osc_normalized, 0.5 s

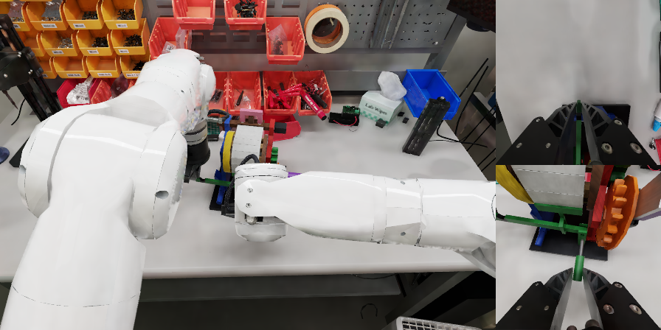R 467 59 70, 50 6 -87, 11 -99 0, 15. L 556 217 86, 7 7 -100, 100 -4 7, 8. Camera 85 38 672, 67 7 -74, 10 -99 0

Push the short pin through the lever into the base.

[0.063, -0.004, 0.000, -0.002, 0.000, 0.003, 1.00, 0.000, 0.000, 0.000, 0.000, 0.000, 0.000, 1.00]
